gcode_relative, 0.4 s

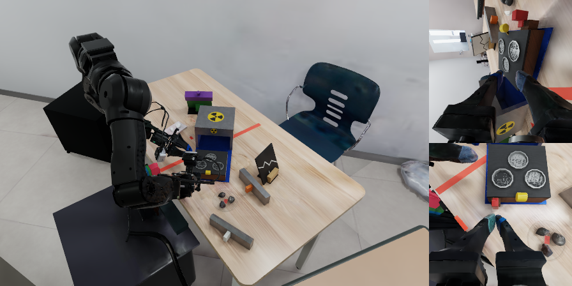R 163 -147 59, 46 54 -71, 77 -64 1, 0. L 209 -38 77, 61 -68 -41, -32 26 -91, 22. Camera -124 -718 825, 41 61 -68, 83 -56 0

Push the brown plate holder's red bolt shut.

T1 G91 G1 X4.1 Y1.8 Z-1.4 A-0.2 B-0.1 C0.1 S0.0
